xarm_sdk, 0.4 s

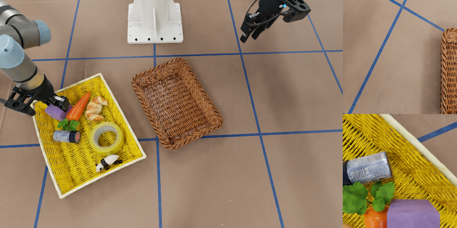R 475 -370 67, -1 1 -100, -39 -92 0, 57. L 335 322 238, 10 -21 -97, 42 -87 24, 56. Camera 872 2 803, -42 5 -90, 7 100 3
right.set_servo_cartesian([475.1, -370.2, 67.0, -179.8, 0.4, -22.7])
right.set_gripper_position(549)
left.set_servo_cartesian([334.7, 322.5, 238.4, 166.4, 0.3, 25.9])
left.set_gripper_position(537)

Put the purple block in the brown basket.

right.set_servo_cartesian([479.0, -334.6, 161.0, -179.8, 0.3, -27.2])
right.set_gripper_position(167)
left.set_servo_cartesian([334.6, 322.7, 238.5, 166.4, 0.3, 25.9])
left.set_gripper_position(535)
